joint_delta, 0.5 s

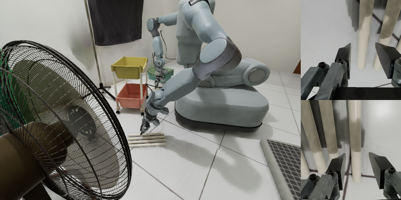R joints -163 -63 37 97 -15 -23 -7, 261 -326 37, 14 -4 -99, 25 97 -1, 35. L joints 92 -33 -9 -94 99 -14 20, 255 404 37, 39 -2 -92, -27 95 -13, 35. Camera 76 1033 657, 16 -85 -50, -98 -19 0

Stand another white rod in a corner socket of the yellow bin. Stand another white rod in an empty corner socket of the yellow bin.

R469494511467505506505501 L476478518535518498484499
